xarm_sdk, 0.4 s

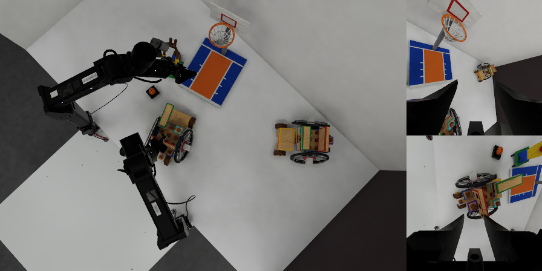R 159 -24 219, 26 9 -96, 96 10 27, 44. L 426 73 359, 69 -53 -49, 1 -67 74, 75. Camera 244 -179 1233, 8 7 -99, 71 -70 0
right.set_servo_cartesian([159.4, -23.7, 218.6, 164.4, -3.3, 96.6])
right.set_gripper_position(422)
left.set_servo_cartesian([425.6, 73.2, 359.3, 123.6, -27.1, 35.3])
left.set_gripper_position(727)

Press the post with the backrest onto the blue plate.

right.set_servo_cartesian([158.8, -22.6, 213.5, 173.9, -12.7, 47.6])
right.set_gripper_position(425)
left.set_servo_cartesian([426.0, 73.5, 358.3, 123.8, -27.1, 35.4])
left.set_gripper_position(737)
